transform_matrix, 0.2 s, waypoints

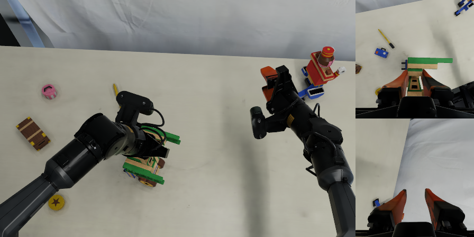R 452 -233 287, 87 33 -37, 31 22 93, 47. L 303 56 237, 34 -18 -92, -32 -94 7, 31. Camera -17 -42 989, 46 2 -89, 4 -100 0
right matrix: -0.388 0.305 0.870 0.452 0.917 0.221 0.332 -0.233 -0.091 0.926 -0.366 0.287; gripper: 0.047
left matrix: 0.883 -0.323 0.341 0.303 -0.274 -0.944 -0.183 0.056 0.381 0.068 -0.922 0.237; gripper: 0.031

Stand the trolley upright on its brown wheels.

right matrix: -0.294 0.332 0.896 0.470 0.956 0.124 0.267 -0.243 -0.023 0.935 -0.354 0.293; gripper: 0.046
left matrix: 0.908 -0.318 0.275 0.294 -0.294 -0.948 -0.124 0.065 0.300 0.032 -0.953 0.216; gripper: 0.000
